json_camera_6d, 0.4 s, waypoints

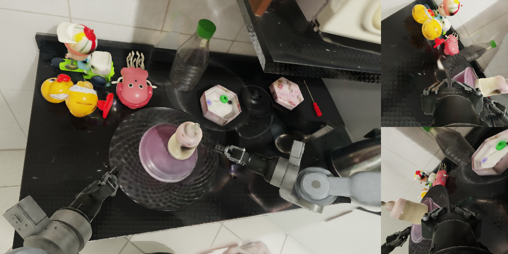R 52 49 700, -87 -32 38, 31 25 92, 9. L -174 97 590, 19 -41 90, 80 -47 -38, 10. Camera 690, 31 -46 -83
{"right": {"position": [0.052, 0.049, 0.700], "rotation": [0.390, -0.914, 0.113, 0.311, 0.246, 0.918], "gripper": 0.009}, "left": {"position": [-0.174, 0.097, 0.590], "rotation": [-0.570, -0.787, -0.238, 0.801, -0.466, -0.377], "gripper": 0.010}}

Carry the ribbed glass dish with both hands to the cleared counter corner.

{"right": {"position": [-0.059, 0.036, 0.671], "rotation": [0.278, -0.956, 0.093, 0.281, 0.174, 0.944], "gripper": 0.000}, "left": {"position": [-0.272, 0.114, 0.550], "rotation": [-0.638, -0.708, -0.302, 0.766, -0.543, -0.344], "gripper": 0.000}}
